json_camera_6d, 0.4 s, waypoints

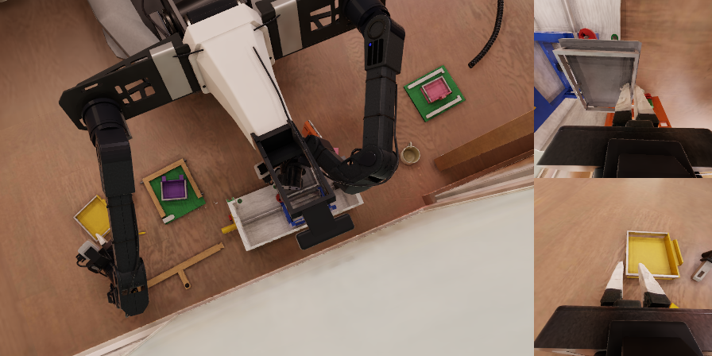R -522 191 1435, -62 -52 58, 69 -72 9, 22. L 68 -42 1400, 0 17 99, -37 -91 16, 4. Camera 1494, 0 -15 -99
{"right": {"position": [-0.522, 0.191, 1.435], "rotation": [-0.367, -0.460, -0.809, 0.691, -0.716, 0.094], "gripper": 0.022}, "left": {"position": [0.068, -0.042, 1.400], "rotation": [-0.927, 0.369, -0.061, -0.374, -0.914, 0.156], "gripper": 0.004}}

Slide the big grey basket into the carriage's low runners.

{"right": {"position": [-0.524, 0.195, 1.439], "rotation": [-0.357, -0.470, -0.807, 0.697, -0.709, 0.105], "gripper": 0.022}, "left": {"position": [0.066, -0.045, 1.407], "rotation": [-0.925, 0.376, -0.058, -0.381, -0.914, 0.143], "gripper": 0.000}}
